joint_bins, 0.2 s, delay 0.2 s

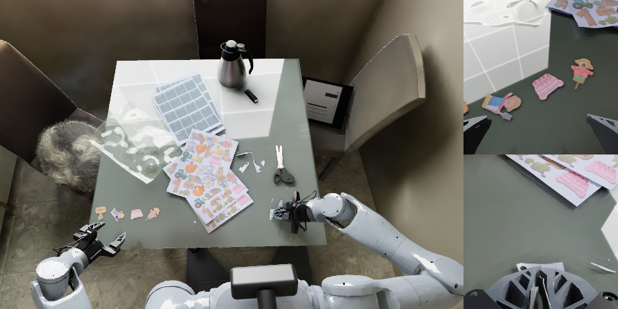R joints -80 -18 48 -119 32 17 37, 297 -117 18, 14 70 -70, 98 -20 0, 3. L joints 137 -55 -149 -108 -15 27 -69, 259 466 89, 64 -31 -70, -45 -89 -1, 78. Camera 48 52 1146, 41 -1 -91, -5 -100 -1

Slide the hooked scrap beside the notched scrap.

128 126 127 130 127 127 128 8 128 128 128 128 128 128 128 255
